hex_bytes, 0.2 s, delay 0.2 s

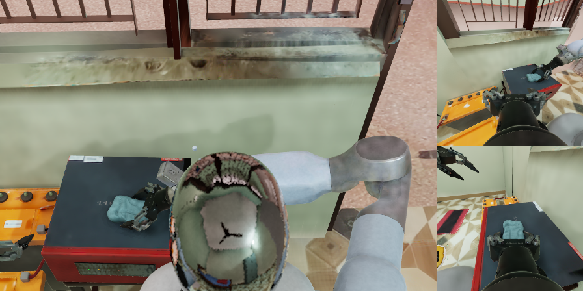R -229 1083 660, -74 66 16, 21 1 98, 84. L -443 950 542, 29 58 77, 93 2 -37, 103. Camera 1710, 0 78 63, 100 0 0

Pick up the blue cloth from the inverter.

7FB7FB7FF80A7F7804623800800800800800800000
